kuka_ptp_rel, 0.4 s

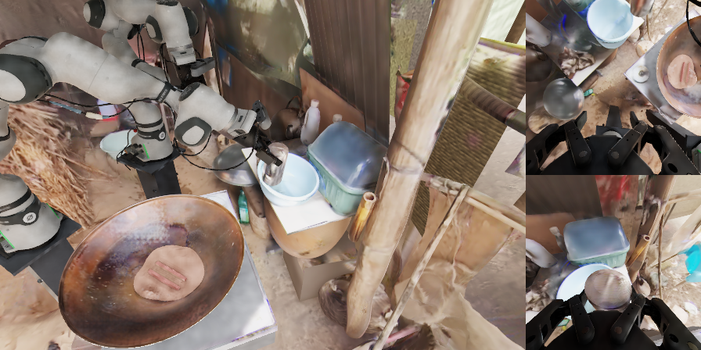R joints 36 34 3 -97 5 177 -5, 672 229 376, 56 46 -69, 61 -79 -3, 82. L joints -24 -64 21 -162 23 106 -23, 284 302 437, 14 2 -99, 7 -100 -1, 89. Camera 993 -462 907, -37 68 -63, 88 48 0

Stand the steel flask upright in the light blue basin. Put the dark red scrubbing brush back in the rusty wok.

R: PTP_REL {A1 2.90, A2 7.18, A3 -0.45, A4 10.37, A5 -0.38, A6 -0.65, A7 0.70}
R: GRIP(42.1)
L: PTP_REL {A1 -0.13, A2 -0.19, A3 0.13, A4 -0.02, A5 0.21, A6 -0.14, A7 -0.15}
